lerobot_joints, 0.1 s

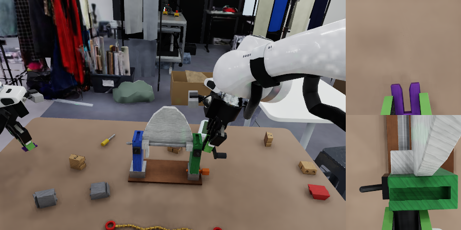R joints 30 0 -5 -122 18 129 -73, 498 -124 146, 0 26 -96, 100 -1 0, 25. L joints -13 3 25 -129 -24 136 67, 554 472 75, 15 -23 -96, -62 -78 9, 27. Camera -115 16 593, 87 -3 -49, -1 -100 6
{"right_j1.pos": 30.1, "right_j2.pos": -0.1, "right_j3.pos": -5.4, "right_j4.pos": -122.3, "right_j5.pos": 17.9, "right_j6.pos": 128.7, "right_j7.pos": -72.9, "right_grip.pos": 29, "left_j1.pos": -13.0, "left_j2.pos": 3.2, "left_j3.pos": 24.6, "left_j4.pos": -128.7, "left_j5.pos": -23.8, "left_j6.pos": 136.0, "left_j7.pos": 67.4, "left_grip.pos": 31}

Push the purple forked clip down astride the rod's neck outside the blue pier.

{"right_j1.pos": 30.1, "right_j2.pos": -0.1, "right_j3.pos": -5.4, "right_j4.pos": -122.3, "right_j5.pos": 17.9, "right_j6.pos": 128.7, "right_j7.pos": -72.9, "right_grip.pos": 0, "left_j1.pos": -13.6, "left_j2.pos": 2.6, "left_j3.pos": 24.5, "left_j4.pos": -128.1, "left_j5.pos": -25.5, "left_j6.pos": 131.6, "left_j7.pos": 59.1, "left_grip.pos": 0}
